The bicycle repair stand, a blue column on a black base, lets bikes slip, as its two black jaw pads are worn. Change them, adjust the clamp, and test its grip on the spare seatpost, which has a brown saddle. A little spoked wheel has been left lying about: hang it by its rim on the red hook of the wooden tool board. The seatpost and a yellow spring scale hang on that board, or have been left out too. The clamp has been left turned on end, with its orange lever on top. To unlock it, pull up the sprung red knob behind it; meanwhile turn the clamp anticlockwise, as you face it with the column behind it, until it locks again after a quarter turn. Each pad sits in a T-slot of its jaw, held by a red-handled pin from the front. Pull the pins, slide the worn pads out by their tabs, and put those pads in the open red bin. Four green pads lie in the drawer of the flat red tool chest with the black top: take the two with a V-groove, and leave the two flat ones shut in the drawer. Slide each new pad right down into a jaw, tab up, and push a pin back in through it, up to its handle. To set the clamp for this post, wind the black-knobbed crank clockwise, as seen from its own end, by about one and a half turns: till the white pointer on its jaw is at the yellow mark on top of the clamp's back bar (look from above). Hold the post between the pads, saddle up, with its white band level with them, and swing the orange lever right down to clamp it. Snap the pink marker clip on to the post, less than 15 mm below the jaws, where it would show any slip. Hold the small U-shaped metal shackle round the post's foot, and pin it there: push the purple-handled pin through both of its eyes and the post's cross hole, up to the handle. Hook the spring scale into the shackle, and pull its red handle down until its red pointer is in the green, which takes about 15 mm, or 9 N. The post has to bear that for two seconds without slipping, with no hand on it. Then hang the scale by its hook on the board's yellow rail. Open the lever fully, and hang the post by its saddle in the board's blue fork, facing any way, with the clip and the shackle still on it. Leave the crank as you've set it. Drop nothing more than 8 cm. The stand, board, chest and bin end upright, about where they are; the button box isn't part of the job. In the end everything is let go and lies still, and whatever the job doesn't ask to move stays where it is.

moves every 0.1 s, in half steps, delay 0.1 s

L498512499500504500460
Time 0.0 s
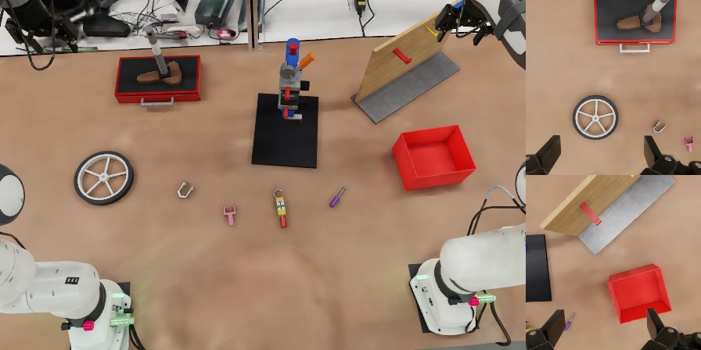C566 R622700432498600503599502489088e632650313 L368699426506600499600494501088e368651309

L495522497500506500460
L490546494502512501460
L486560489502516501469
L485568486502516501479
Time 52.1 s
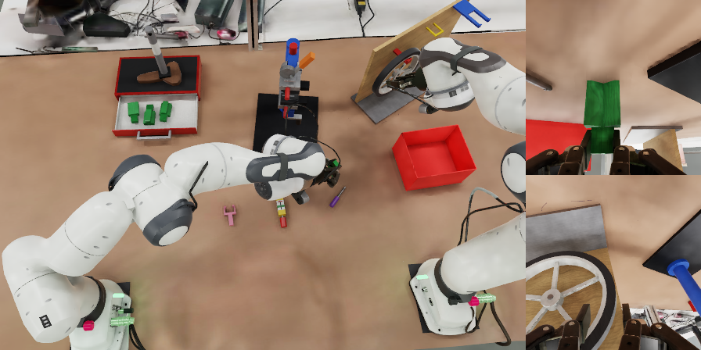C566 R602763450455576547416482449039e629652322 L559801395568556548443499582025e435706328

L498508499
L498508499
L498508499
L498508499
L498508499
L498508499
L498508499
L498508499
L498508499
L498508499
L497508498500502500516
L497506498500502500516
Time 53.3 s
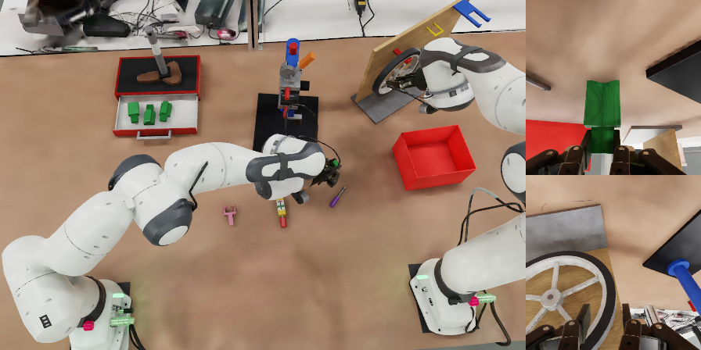C566 R602763450455576547416482449039e629652322 L559801395568556548443498582025e435706328

L497508498497500501516
L500502500499500502509
L489492491
L478484487
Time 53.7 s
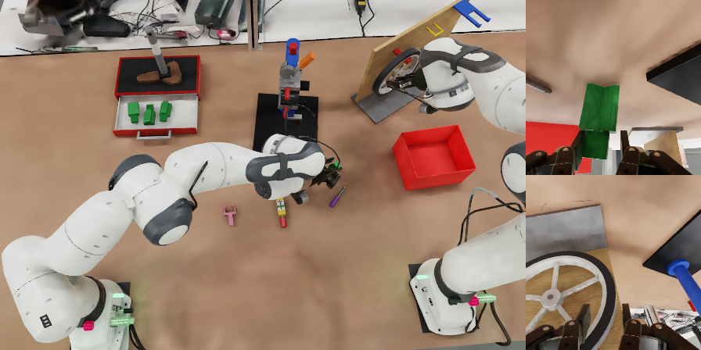C566 R602763450455576547416482449039e629652322 L559802395568556547444498583041e435705329

L454470479497496498500
L442456477496492495500e446410508
L432460489491484492500e440416515
L429472509486478489500
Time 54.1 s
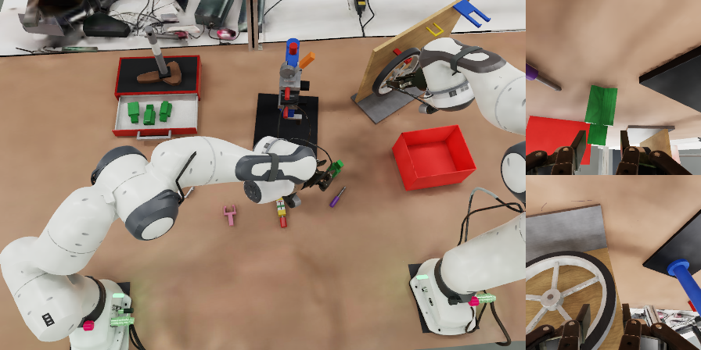C566 R602763450455576547416482449039e629652322 L550796391567557548440503580041e429693329

L432488524482474487500
L439488520480472486500
L439484520482472487500
L437482523482472487500
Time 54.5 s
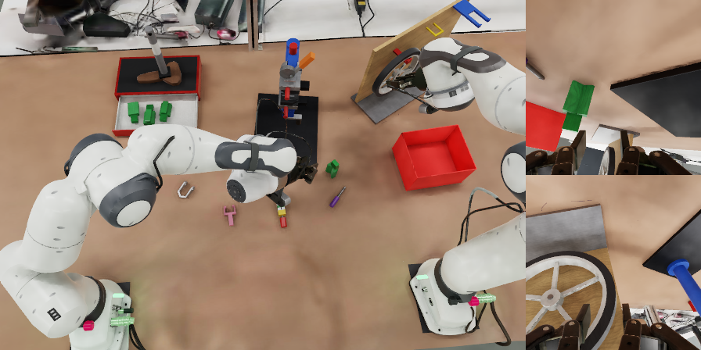C566 R602763450455576547416482449039e629652322 L535795395562558553427519565041e419684332

L434486524481472484500
L436488522480470486500e452472513
L436486522480472486500
L436484525480472486500
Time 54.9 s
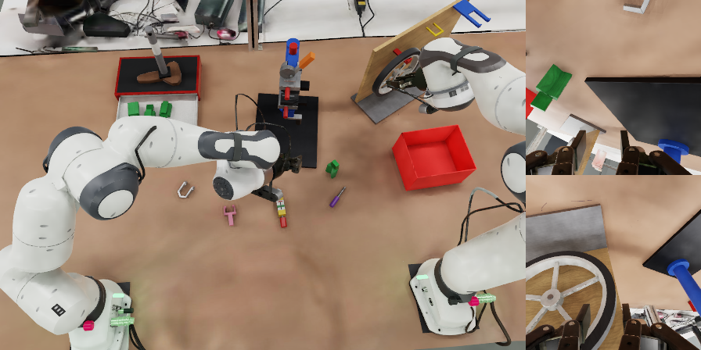C566 R602763450455576547416482449039e629652322 L522793400556560557417535544041e411678333

L434486524480472486500
L440486518480472486500
L439486520480472486500
L436486522480472486500
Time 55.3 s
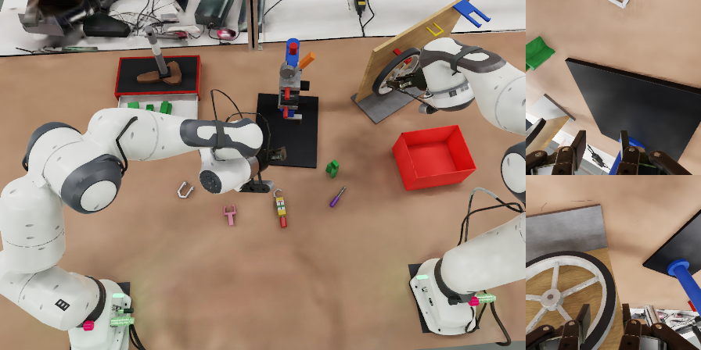C566 R602763450455576547416482449039e629652322 L508791405550564559415549519041e404673334

L436486522480472486500
L438486521482472487500
L438486521483470485500
L437488523483470485500
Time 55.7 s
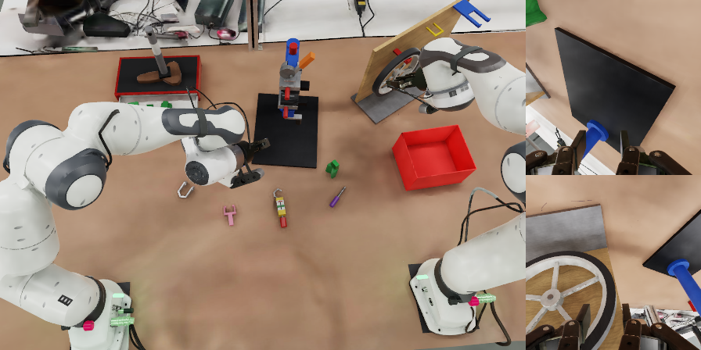C566 R602763450455576547416482449039e629652322 L494790410544567560420559492041e397669333

L437488523483472485500
L438486521484470484500
L465488512492482490500
L470490508494486494500
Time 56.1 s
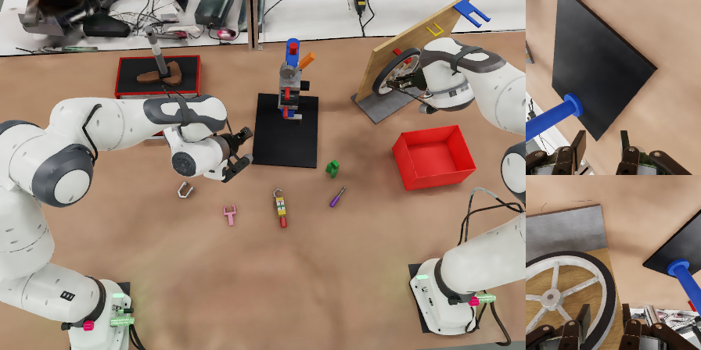C566 R602763450455576547416482449039e629652322 L481789415538570560430565469041e391667333

L471490510492482490500
L457490516492482490500
L474492508496490495500
L486492503498492496500
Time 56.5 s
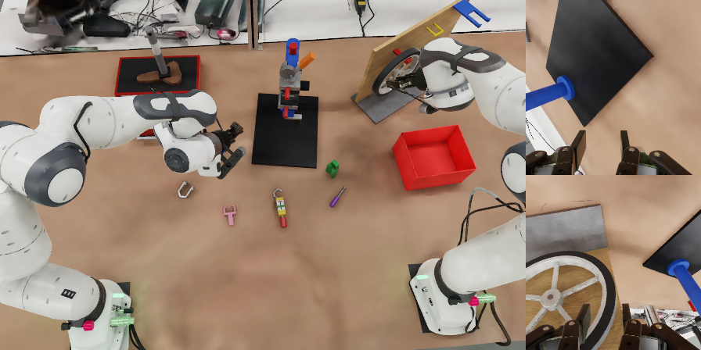C566 R602763450455576547416482449039e629652322 L474788417535572560438566457041e389665332

L488492504497490493500
L479490508497490493500
L481492508498492496500
L488494504498494496500
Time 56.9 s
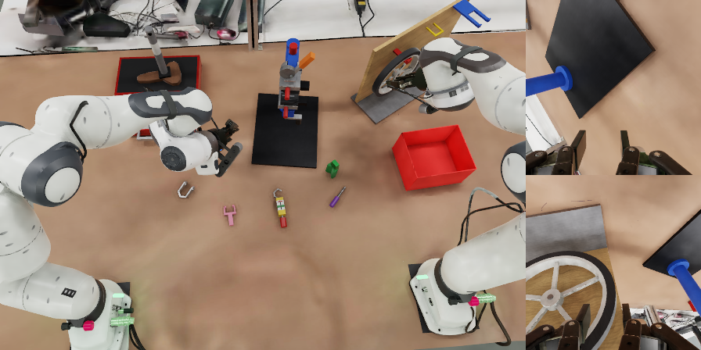C566 R602763450455576547416482449039e629652322 L471788418534572561444567452041e387665331

L490492505498494496500
L484492507498494496500
L485492505498494496500
L492492502
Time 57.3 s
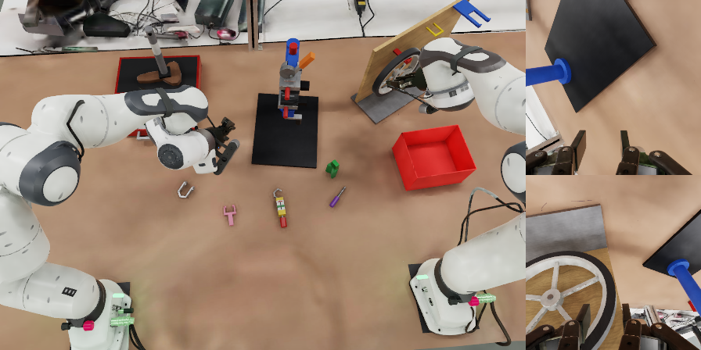C566 R602763450455576547416482449039e629652322 L468787419533573561448567448041e386664331

L500494500
L500494500
L500494500
L500494500
L500494500
L500496500
hold
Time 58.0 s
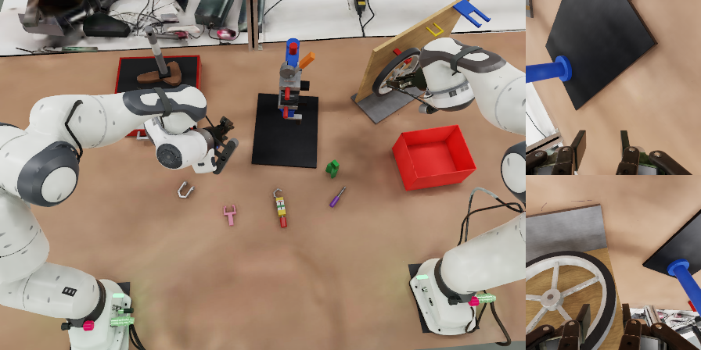C566 R602763450455576547416482449039e629652322 L468787419533572561449568447041e386664331

L473496510494486494500
L446494519488472486500
L429492525486468485500
L434492524486470485500
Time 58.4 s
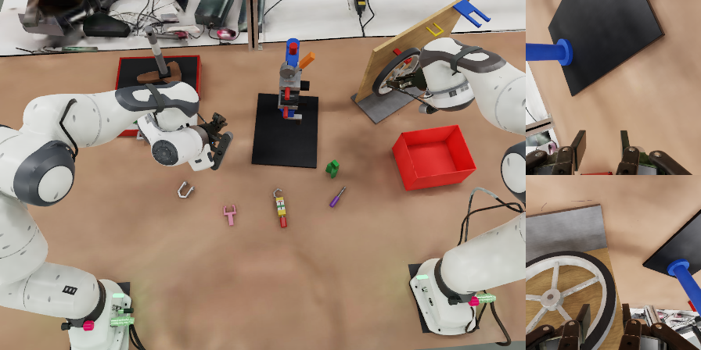C566 R602763450455576547416482449039e629652322 L461786422529574561462567437041e384663330

L441494521488470486500
L441492521488470486500
L437492520486470485500
L438492521486470485500
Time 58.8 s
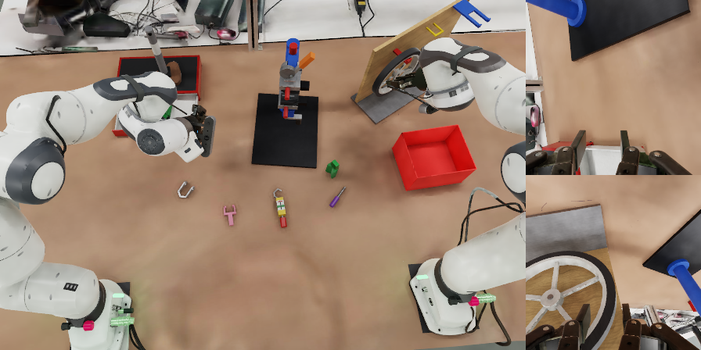C566 R602763450455576547416482449039e629652322 L447784427524577560486564424041e379661329

L441496521485470486500
L446500519485468486500
L450500517488468486500
L454502514489470487500
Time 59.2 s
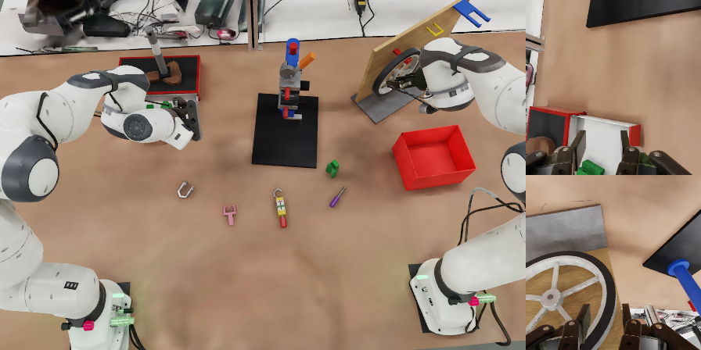C566 R602763450455576547416482449039e629652322 L435784431519580557513555418041e376660328

L460504513490470485500
L461508514490468485500
L465512512490468485500
L471514510490468485500
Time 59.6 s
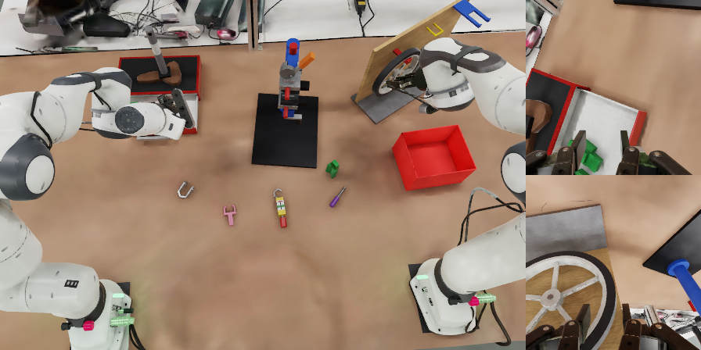C566 R602763450455576547416482449039e629652322 L426785434515582555539546420041e374660328

L475516511490468485500
L475516511492466486500
L477518512492466486500
L478518510492468486500
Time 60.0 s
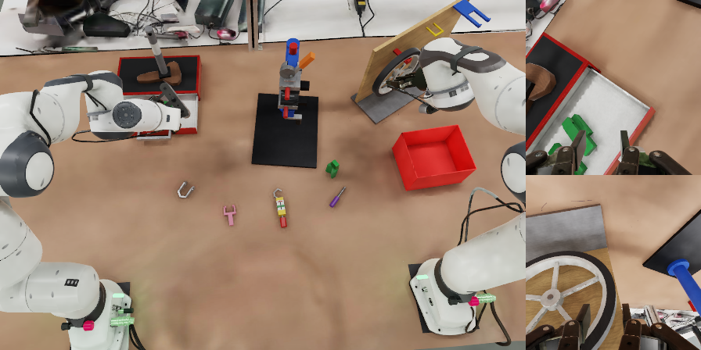C566 R602763450455576547416482449039e629652322 L420788436511584552563535431041e373661329

L477518512492468486500
L475518511492466486500
L477516512492466486500
L477516512492468486500
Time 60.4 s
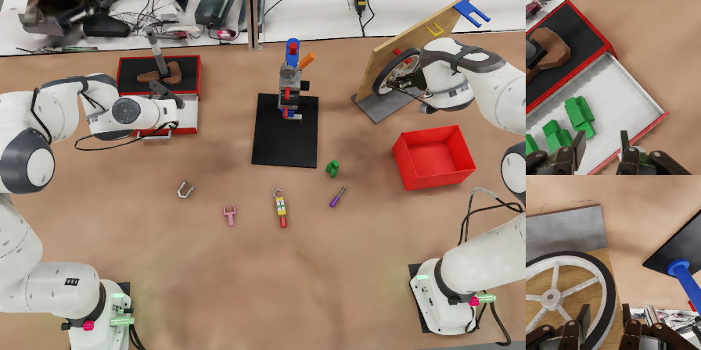C566 R602763450455576547416482449039e629652322 L414791438507587550582523448041e372662331

L477518512492468486500
L478518510492466486500
L482516510491470488500
L483512509493476489500
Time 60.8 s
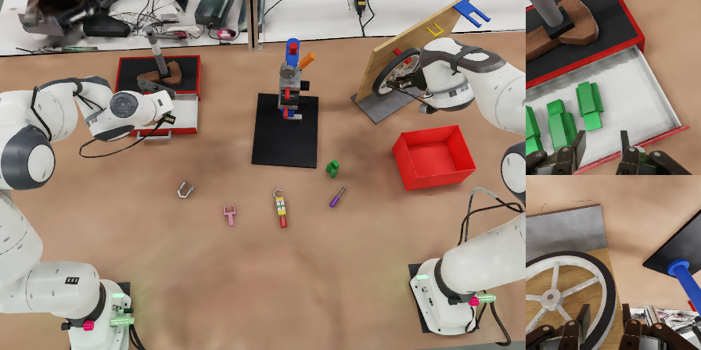C566 R602763450455576547416482449039e629652322 L409795440504589546594511469041e371664333

L486512508493480491500
L492508505498490496500
L497506505498492496500
L492506505497486493500
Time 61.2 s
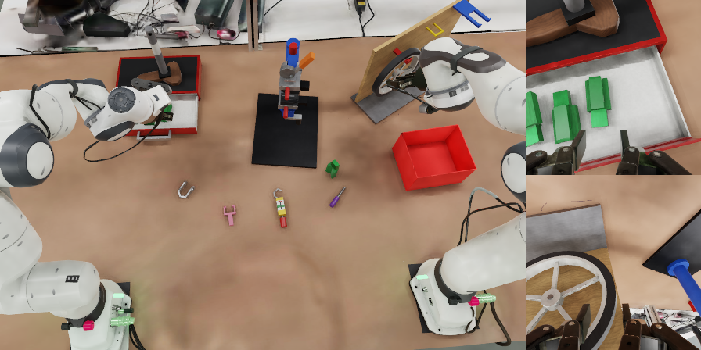C566 R602763450455576547416482449039e629652322 L407797441504590543598505481041e370665335

L487508506497484493500
L491510507497486493500
L494506506498490496500
L497504505
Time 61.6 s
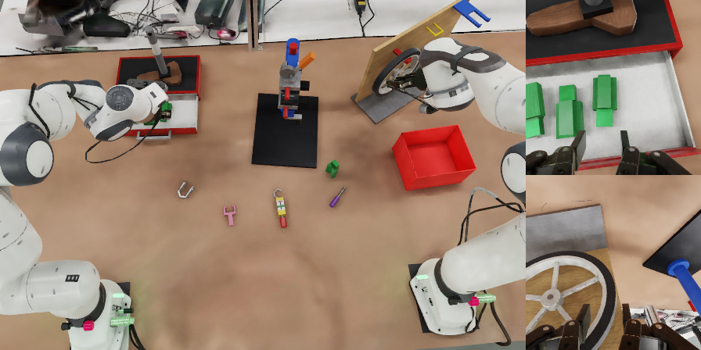C566 R602763450455576547416482449039e629652322 L405798442504591542600500491041e369665335

hold
hold
hold
hold
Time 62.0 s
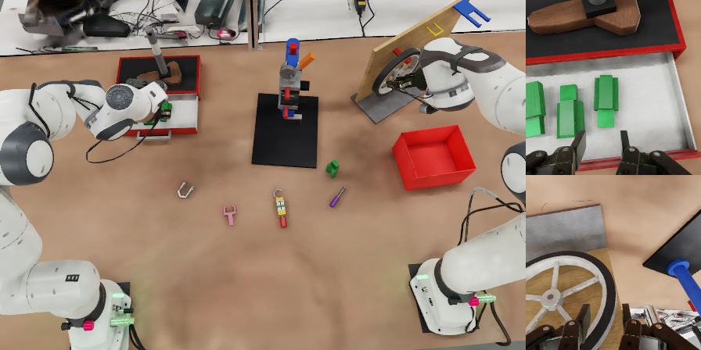C566 R602763450455576547416482449039e629652322 L404798442503591541600500492041e369666336

L500512507
L501524510
L501538517
L503544523
L501538522
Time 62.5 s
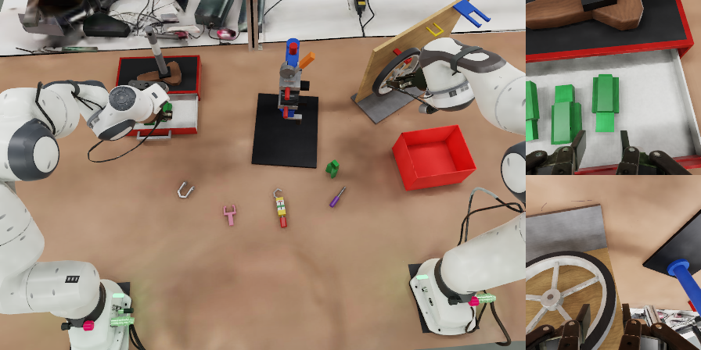C566 R602763450455576547416482449039e629652322 L404804444503591541600500492040e370669340

L501530517
L501524514
L501524514
L501516510502498501460
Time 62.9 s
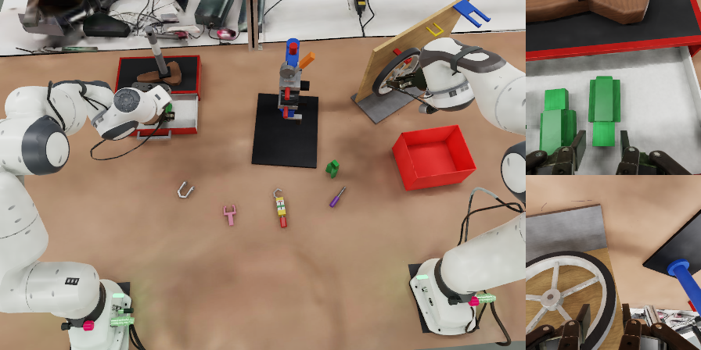C566 R602763450455576547416482449039e629652322 L405810447503591541600500492040e371674345

L501504505502498501460
L502494501502500501463
L498496499500500500473
L497500498500500500476
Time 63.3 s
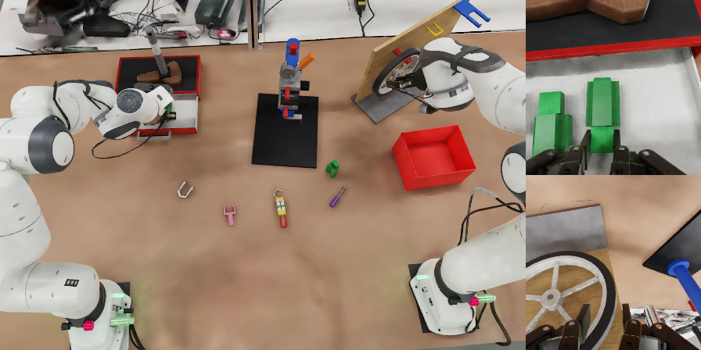C566 R602763450455576547416482449039e629652322 L405812448503591542600500493025e372676346

L498498499500500500476
L501498498500500500476
hold
hold
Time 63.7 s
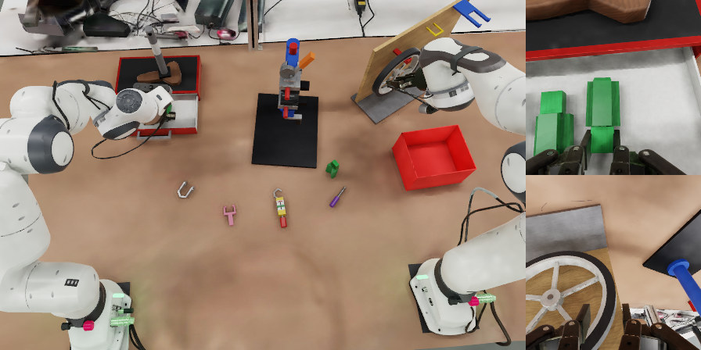C566 R602763450455576547416482449039e629652322 L405812448503591542600500493025e372676346

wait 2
L500490500
L500480500
L500454500
L498438499
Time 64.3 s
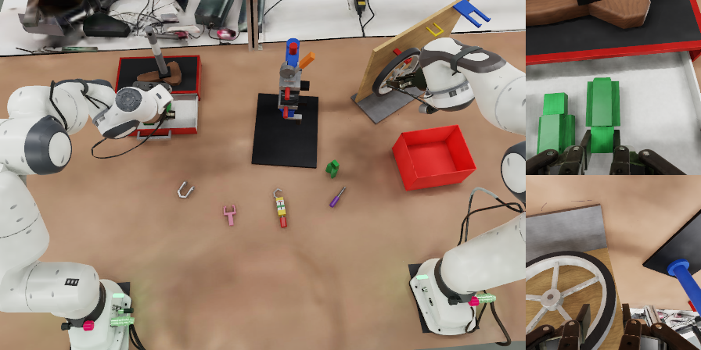C566 R602763450455576547416482449039e629652322 L405809448503591542600500493025e371674344

L498426499
L499428495
L500462496
L499492497
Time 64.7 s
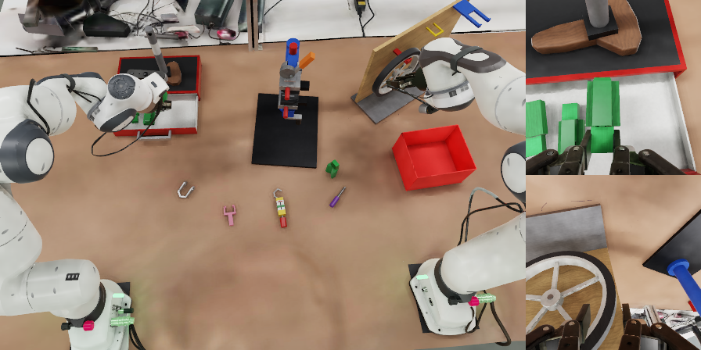C566 R602763450455576547416482449039e629652322 L405794448502591542600501493025e368667338

L503510499
L503504502
L500498504
hold
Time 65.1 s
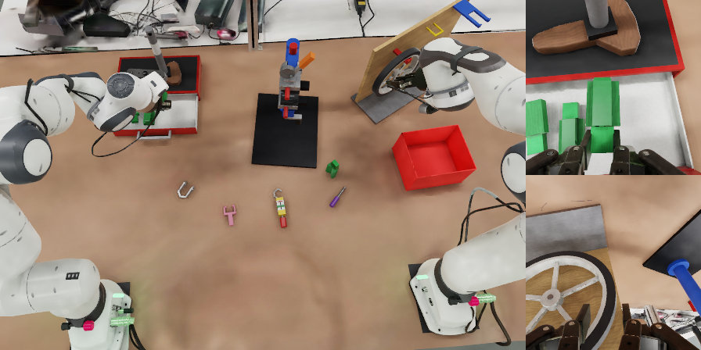C566 R602763450455576547416482449039e629652322 L405794448503591542600500493025e368667337

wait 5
L509500493501506503490
L520498486501512505490
L538496472503520511490
L549492462504528516490
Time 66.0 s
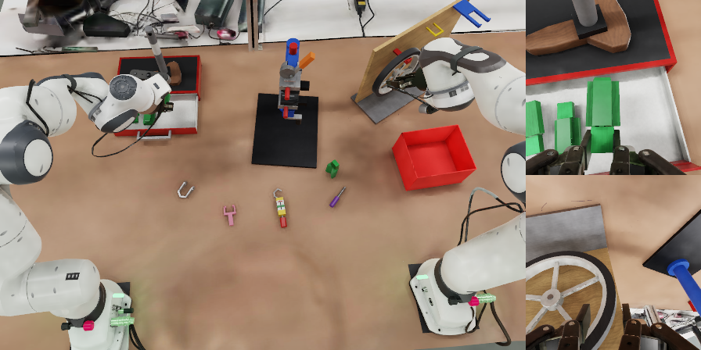C566 R602763450455576547416482449039e629652322 L408794446503591542599503486025e369666336

L554492457503530518490
L552494459503530518490
L549494462503530518490
L550494460503530518490
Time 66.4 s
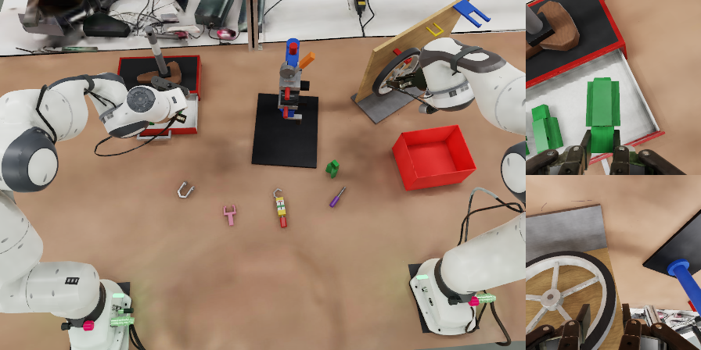C566 R602763450455576547416482449039e629652322 L420793438501590544592517463025e374664333

L551492458503530518490
L552492459503530518490
L552494459505530519490
L551492461505530519490
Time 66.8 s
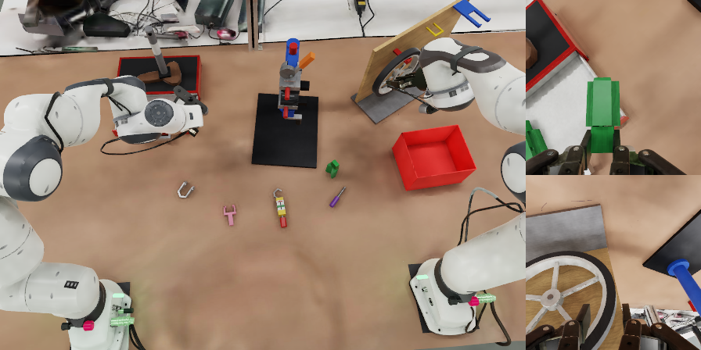C566 R602763450455576547416482449039e629652322 L431792430500589546577529443025e378661329

L551492461503532518490
L550492460503530518490
L549494462503530518490
L552494459505530519490
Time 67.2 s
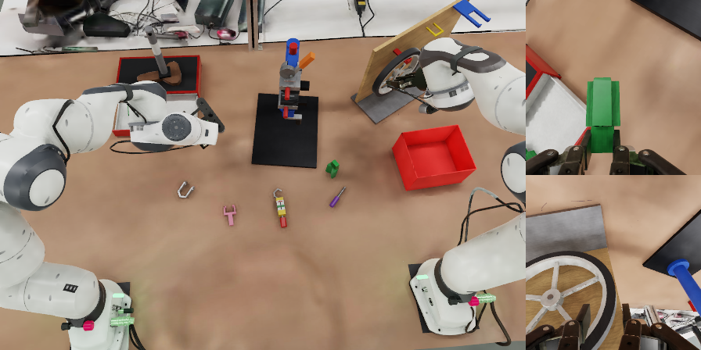C566 R602763450455576547416482449039e629652322 L443791421499588548557540428025e382660326

L554492460505530519490
L551492461506530517490
L551494461506530517490
L550494463506530517490
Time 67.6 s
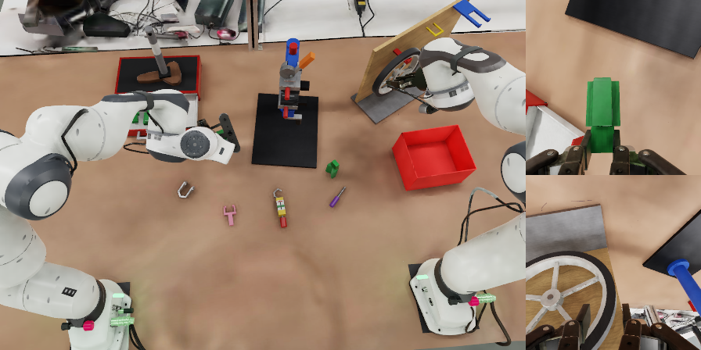C566 R602763450455576547416482449039e629652322 L455790413499586551532549419025e386660324

L551492461508528519490
L553492462508528519490
L552492464509530520490
L554494465510530518490
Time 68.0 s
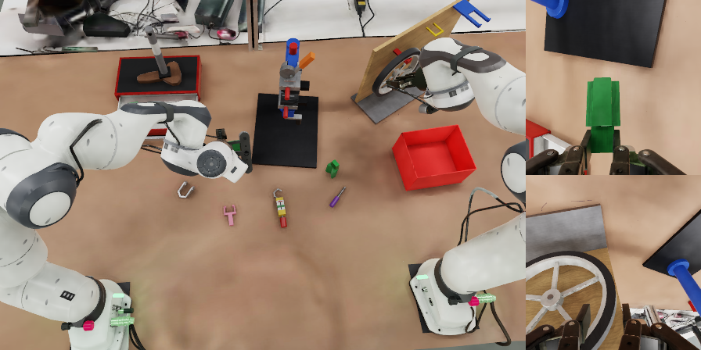C566 R602763450455576547416482449039e629652322 L467789404500583556505556417025e390659322

L554496465510528518490
L555496463510528518490
L530496481505516510490
L525496485505512508490
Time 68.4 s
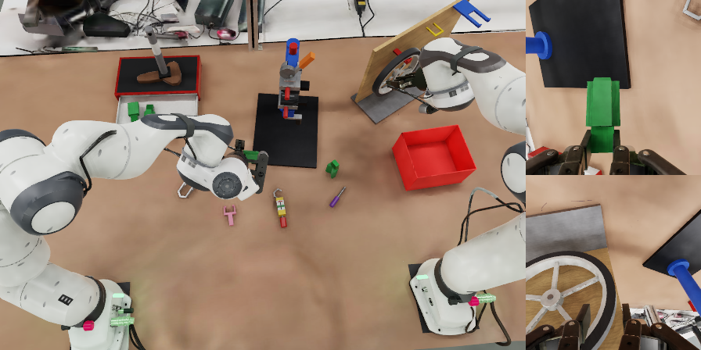C566 R602763450455576547416482449039e629652322 L478788396502579561481560422025e395660320

L526498483505516510490
L539496474507518511490
L521498485505510508490
L512498496502508504490
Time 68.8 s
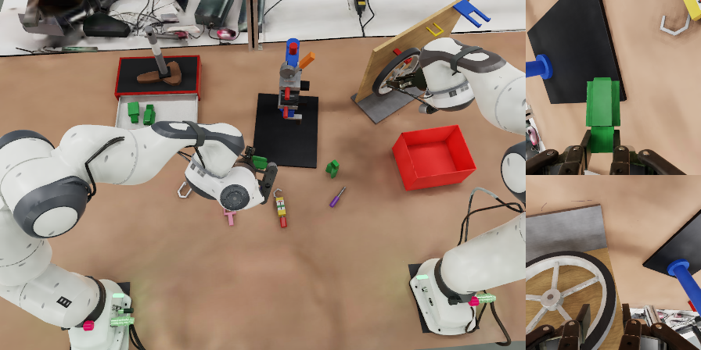C566 R602763450455576547416482449039e629652322 L484787392503577564468561428025e397660320

L512500496501508505490
L519498488504508505490
L516496489504506505490
L511498493502506504490
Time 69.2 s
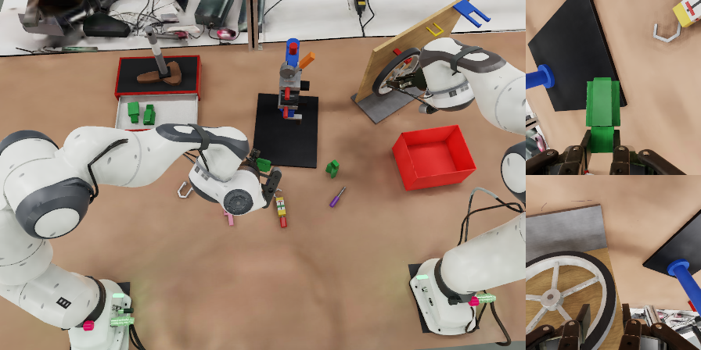C566 R602763450455576547416482449039e629652322 L487787390505576565462561431025e398661320

L508500495502506504490
L511500493502506504490
L512498491502506504490
L508498495
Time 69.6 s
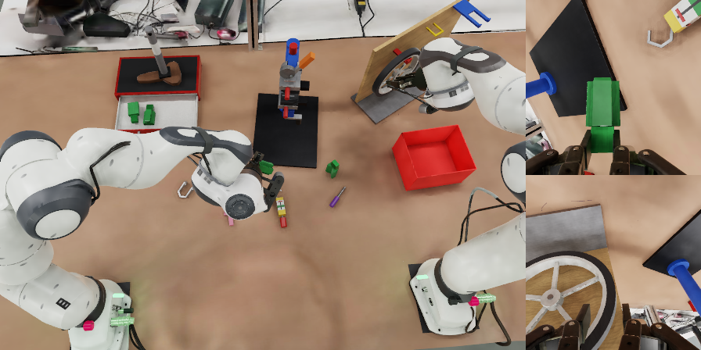C566 R602763450455576547416482449039e629652322 L489787388506575566457561434025e399661319

hold
hold
hold
L524496484505514508490
L547494468509526517490
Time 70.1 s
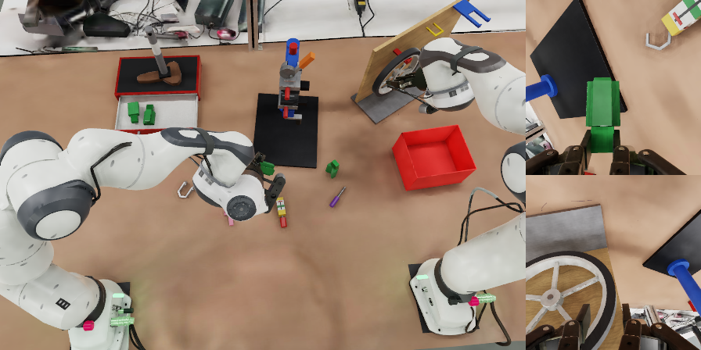C566 R602763450455576547416482449039e629652322 L490787388506575566454561435024e400661319

L561494457510530518490
L558496462510528518490
L550498472511528516490
L549500473513528517490
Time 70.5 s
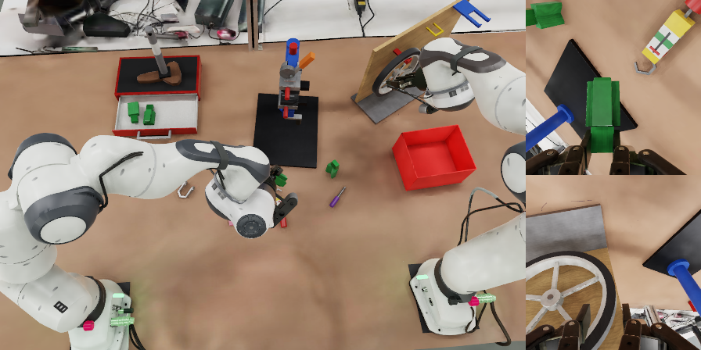C566 R602763450455576547416482449039e629652322 L502786380512571569434558452024e404663319

L549500473515530518490
L547500479515528518490
L543502486516528516490
L542506488516528516490
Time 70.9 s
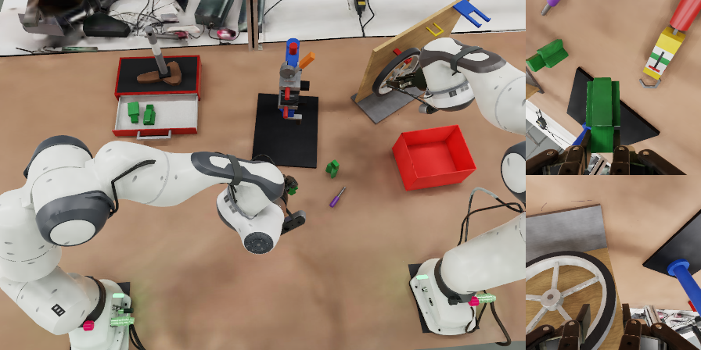C566 R602763450455576547416482449039e629652322 L512785374518566573418551475024e409666319

L538508490517528515490
L536506494519528516490
L534506497519530516490
L534508497519530516490
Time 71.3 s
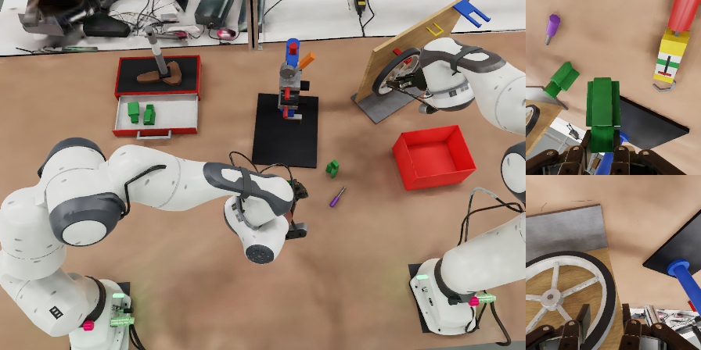C566 R602763450455576547416482449039e629652322 L520787372527559576409542500024e413669319

L534508497520530514490
L535510496520528514490
L535508496520528514490
L536506498519528516490
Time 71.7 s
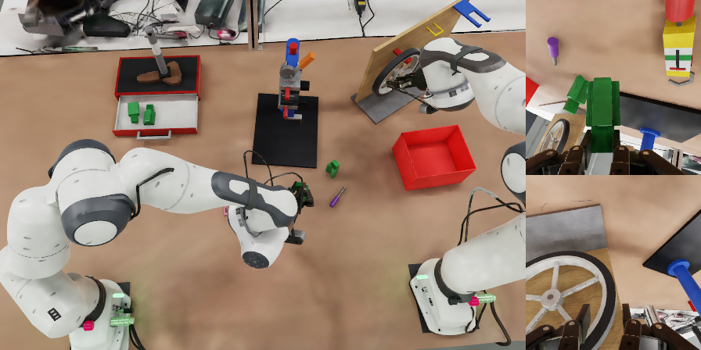C566 R602763450455576547416482449039e629652322 L527789371538551577408529526024e416672320

L534508497517530515490
L534510497517530515490
L535510496520530514490
L535510496520528514490
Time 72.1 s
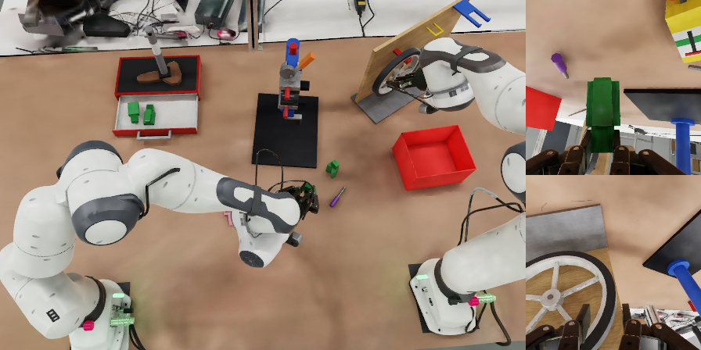C566 R602763450455576547416482449039e629652322 L534790371549546574414513549024e419675321

L531514495516524512490
L527518498512522512490
L517524499508514507490
L507524500503504502490
